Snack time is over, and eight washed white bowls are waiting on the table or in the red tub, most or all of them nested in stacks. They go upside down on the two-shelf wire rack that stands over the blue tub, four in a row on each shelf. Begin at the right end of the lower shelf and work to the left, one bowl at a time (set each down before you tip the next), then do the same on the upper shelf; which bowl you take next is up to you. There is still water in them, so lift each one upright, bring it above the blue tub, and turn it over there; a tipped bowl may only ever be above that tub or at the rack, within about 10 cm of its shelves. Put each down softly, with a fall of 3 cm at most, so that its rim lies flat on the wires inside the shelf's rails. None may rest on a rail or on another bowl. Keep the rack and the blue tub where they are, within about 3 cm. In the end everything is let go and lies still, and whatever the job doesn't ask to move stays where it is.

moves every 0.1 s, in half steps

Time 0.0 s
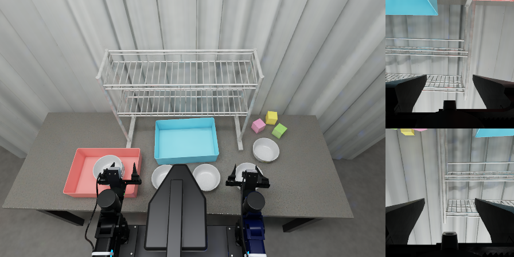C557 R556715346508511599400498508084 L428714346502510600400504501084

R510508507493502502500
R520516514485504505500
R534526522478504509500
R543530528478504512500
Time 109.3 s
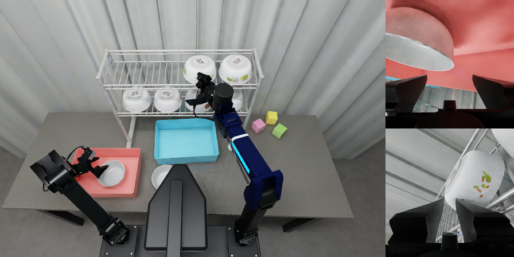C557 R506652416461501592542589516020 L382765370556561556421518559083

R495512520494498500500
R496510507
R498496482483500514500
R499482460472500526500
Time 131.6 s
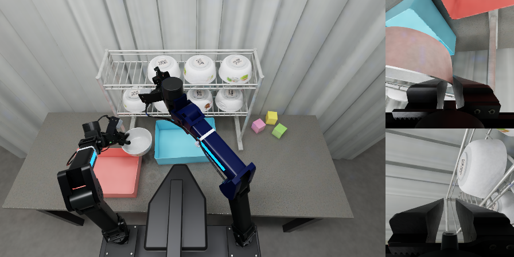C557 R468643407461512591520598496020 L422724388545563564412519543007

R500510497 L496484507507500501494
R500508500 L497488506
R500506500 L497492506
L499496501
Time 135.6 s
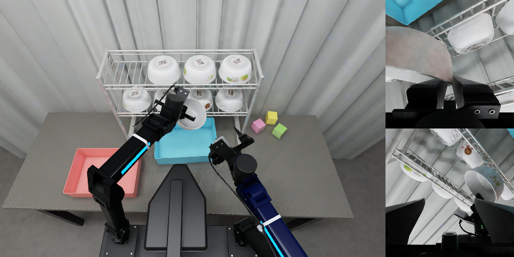C557 R532676360483511598423561480084 L484684402513553584414463536007

R527522481502506521500 L493496504513536571494
R524520484502506521500 L493496504513538576494
R528528480502508524500 L493496504516548593494
R532538478500510525500 L493496504517560611494
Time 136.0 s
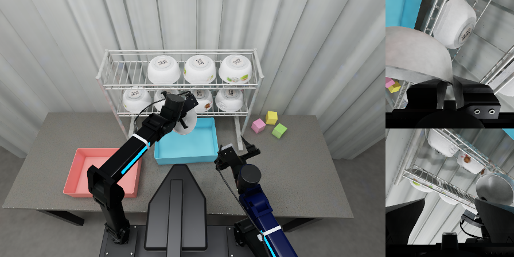C557 R538683356488510599414549484084 L483683402513553584459426553007

R531536480500508525500 L493496504517562614494
R527530481502508524500 L493496504519564616494
R522528483502506521500 L493498504519564616494
R521526484503506520500 L494498503517560611494
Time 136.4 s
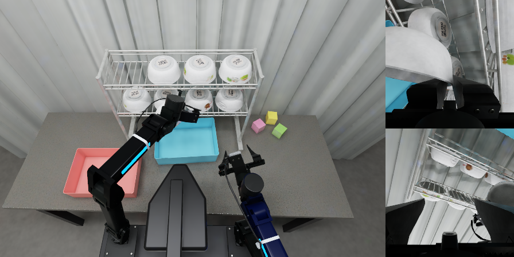C557 R544691353492510599407536489084 L483683403513553584538420545007

R520526486502506518500 L493496504517554603494
R517522488503506517500 L501472484522536569494
R515520490502506516500 L507448467529520536494
R513516490502504513500 L511430460536512518494
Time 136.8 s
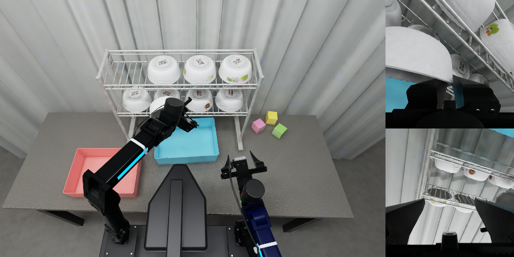C557 R547697350496509600404526494084 L485677398515546587573436521007

R511514491503504511500 L512426462537510514494
R507512493502502510500 L505442472530504512494
R508510494502502507500 L502442475531504511494
R508510494503504508500 L504436473536506509494
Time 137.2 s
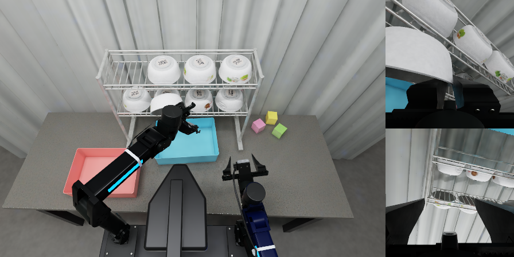C557 R549701349498509600402520497084 L488666391522530593578437502007

R506510494502502507500 L502446480528504508494
R508506494502502507500 L501440484531504508494
R508508494502504507500 L498436484536506509494
R507516496502504507500 L496428487543508508494
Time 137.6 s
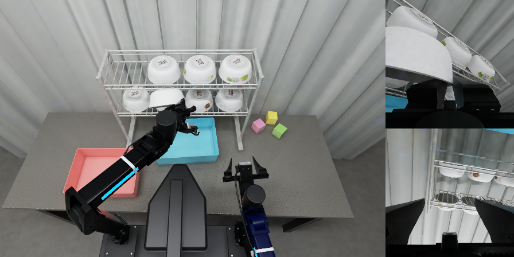C557 R550704348500509600401515499084 L489656388528512595579441484007

R508516494502504507500 L494426492545510508494
R511510494502504507500 L483436503545508508494
R511510494503504508500 L475444509545508508494
R508514494502502507500 L452458518545506505494
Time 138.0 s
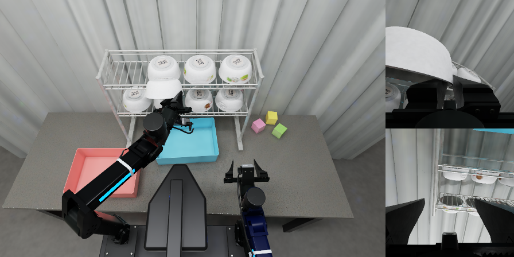C557 R553707347503509600400510502084 L486646388536488592579451463007

R506514494502502507500 L435470524545506505494
R503506497 L448480516531502502494
R503504497501502504500 L449488509523502502494
R504504496501502504500 L441496509518502501494
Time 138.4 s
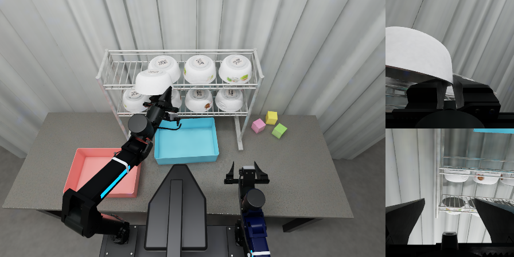C557 R553709347504509599400506504084 L476644392541473587578460451007

R506508497501502504500 L422502514517498500494
R504506499 L446496509513498498494
R503504497500500503500 L451496511510500498494
R503502497501502504500 L441498515508502497494
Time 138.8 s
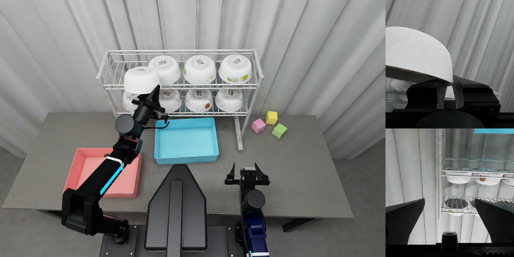C557 R554711346505510599400503505084 L465645394543467584577464447007

R506508497 L423504525508498497494
R504504499501502501500 L449502515506498497494
R503504497503502503500 L455502521504500496494
R503504497501502504500 L447504529504502496494
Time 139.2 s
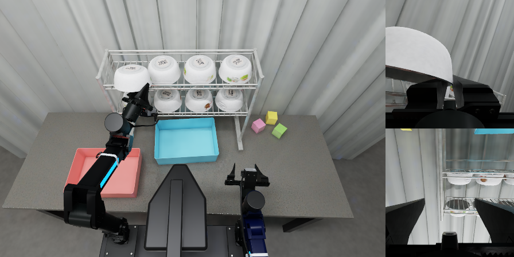C557 R555713346506510599400500506084 L455647398544465583576465445007

R507506498501502504500 L433506538503498494494
R507504498 L451500525503498494494
L472502523504498496494
R497494500 L482508524
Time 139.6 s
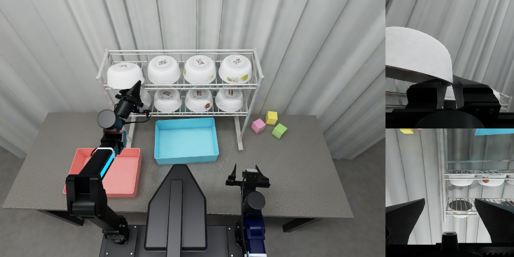C557 R556714346507510599400498508084 L447649404545464582574464444007

R497494500 L481514529
R499494499 L482510524501496496494
R501496499 L483504517503496497494
L485502516503496497494
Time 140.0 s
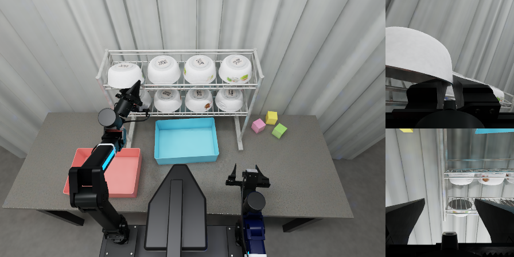C557 R556714346507509599400498507084 L446653408545464582573463443007

L486502514503494497494
L486502514503494497494
L486502514503494497494
L483502514503494497494
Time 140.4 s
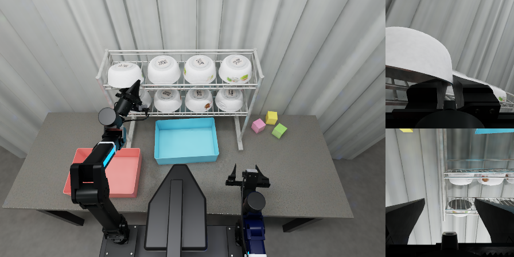C557 R556714346507509599400498507084 L445654410545464581573463443007

L487500510503494497494
L489498506501494496494
L492498506500494497494
L492498506500494497494
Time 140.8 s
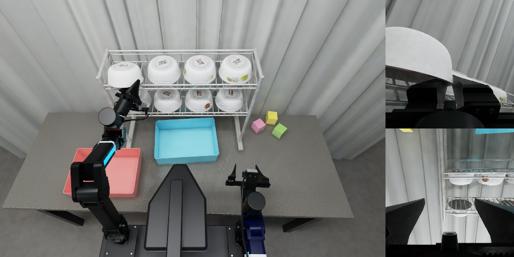C557 R556714346507509599400498507084 L444654410545463581573463443007

L492498506500494497494
L492498506500494497494
L492498506500494497494
L494500503
hold
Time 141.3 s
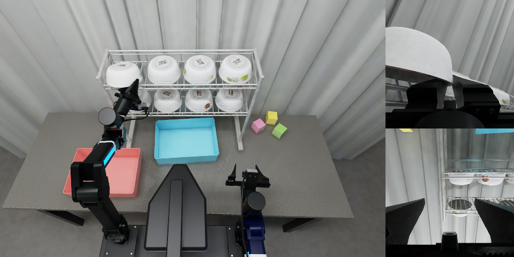C557 R556714346507509599400498507084 L443654411543463582574462444007

hold
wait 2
L500502500497500500514
L500504500496500501513
L500510494493500502509
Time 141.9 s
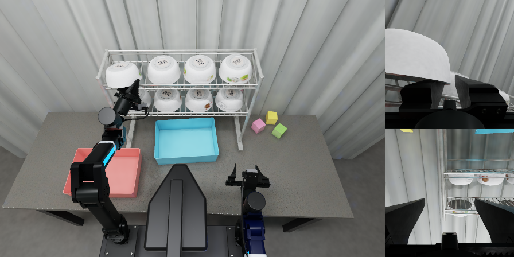C557 R556714346507509599400498507084 L443654411542463583574462445018

L500518489492500500500
L500522480489500500500
L501524476489500500500
L501534470494500500500
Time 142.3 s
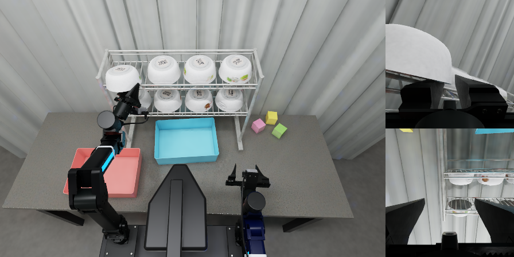C557 R556714346507509599400498507084 L443657406542467584574459447019

L499546469
L482536458486500492500
L464518445476500482500
L467506457478500482500
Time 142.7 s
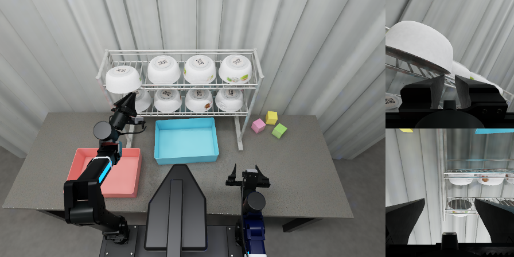C557 R556714346507509599400498507084 L439660397539470587572452451019

L465508464474502481500
L455510460466504478500
L464504468473502482500
L480490489470504479500
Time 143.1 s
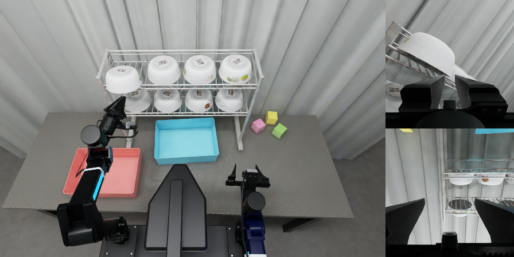C557 R556714346507509599400498507084 L432657391536478590566438458019

L483474503461504474500
L486476529460502470500
L495494554458500468500
L497522575456500468500
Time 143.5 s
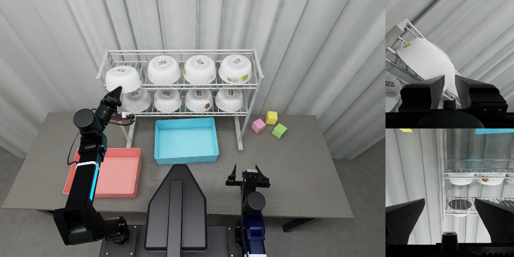C557 R556714346507509599400498507084 L430650397534490593555421472019

L494524578457500470500
L497520550471500478500
L499520550483500489500
L502512561493502496500
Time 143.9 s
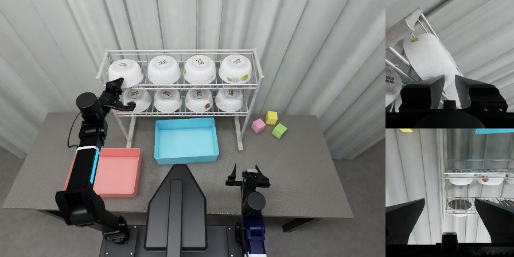C557 R556714346507509599400498507084 L429652410533500594546413483019

L501514557494500497500
L499514544494500497500
L500506523
L502506510
